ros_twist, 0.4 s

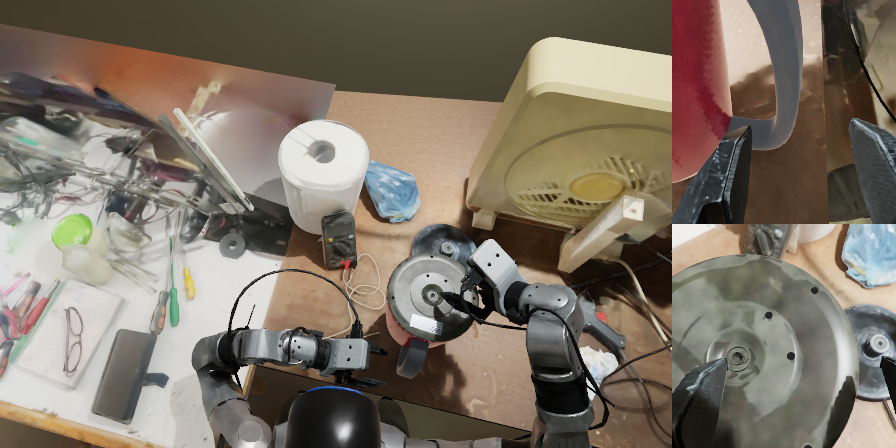R 282 -188 243, 47 53 -70, 74 -67 -2, 74. L 151 -69 116, -8 -91 -40, -100 9 1, 45. Camera 41 2 937, 43 3 -90, 5 -100 0

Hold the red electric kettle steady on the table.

right_twist: {linear: {x: 0.000, y: -0.001, z: -0.002}, angular: {x: 0.00, y: 0.00, z: 0.00}}
right_gripper: {position: 0.073}
left_twist: {linear: {x: -0.010, y: -0.007, z: -0.002}, angular: {x: 0.00, y: 0.00, z: -0.01}}
left_gripper: {position: 0.044}
